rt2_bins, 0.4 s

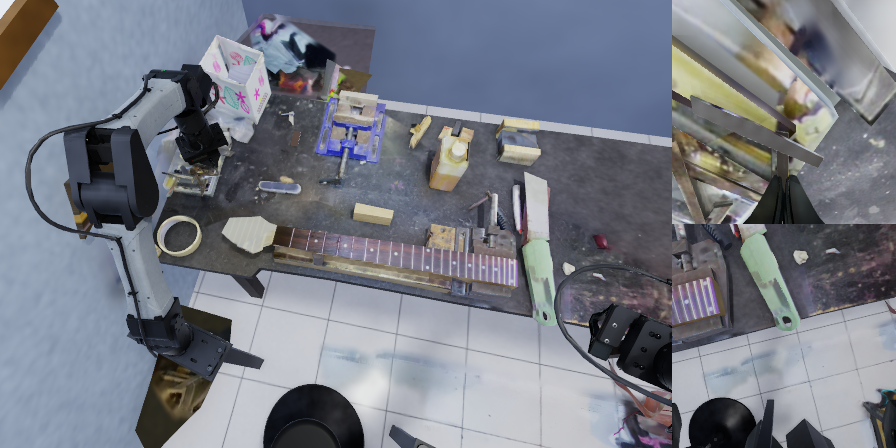R 276 -359 307, 49 -2 -87, 1 -100 2, 98. L 384 454 44, -3 -1 -100, 79 -61 -1, 3. Camera 60 -26 804, 36 17 -92, 42 -91 0

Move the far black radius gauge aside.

0 128 128 128 128 128 128 0 128 128 130 129 128 129 162
